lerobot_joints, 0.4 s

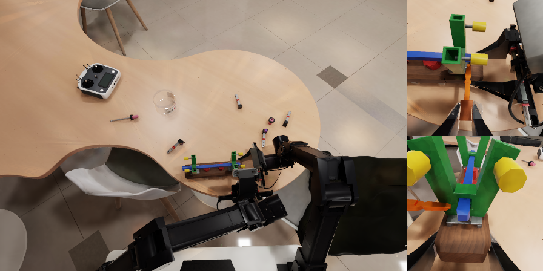R joints 1 123 71 -43 -74 -97, 353 -134 45, -7 96 -26, 100 7 -1, 52. L joints -74 127 104 -48 -48 -67, 279 -125 91, 75 4 -66, 5 -100 0, 13. Camera 48 6 877, 48 -1 -88, -3 -100 -1
{"right_j1.pos": 0.7, "right_j2.pos": 123.1, "right_j3.pos": 71.2, "right_j4.pos": -42.6, "right_j5.pos": -73.8, "right_j6.pos": -96.7, "right_grip.pos": 59, "left_j1.pos": -73.6, "left_j2.pos": 127.3, "left_j3.pos": 104.3, "left_j4.pos": -48.3, "left_j5.pos": -48.5, "left_j6.pos": -66.6, "left_grip.pos": 15}

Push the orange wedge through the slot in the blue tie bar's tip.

{"right_j1.pos": 0.6, "right_j2.pos": 123.1, "right_j3.pos": 71.2, "right_j4.pos": -42.6, "right_j5.pos": -73.8, "right_j6.pos": -96.7, "right_grip.pos": 46, "left_j1.pos": -73.1, "left_j2.pos": 127.7, "left_j3.pos": 104.7, "left_j4.pos": -48.1, "left_j5.pos": -48.4, "left_j6.pos": -66.3, "left_grip.pos": 0}
